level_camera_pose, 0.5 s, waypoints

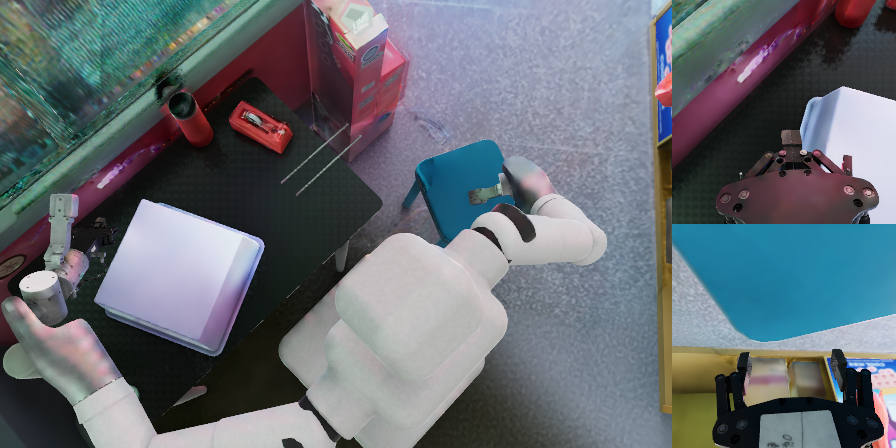R 543 1592 467, 31 94 11, -12 -7 99, 70. L -494 1133 277, 1 71 71, 100 0 -2, 0. Camera 1316, 0 97 24, 100 0 0
R636898367531594511488493599070 L377783319501571571600500498000

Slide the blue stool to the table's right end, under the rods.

R639900366534593512486492599070 L377785320501571571600500499000
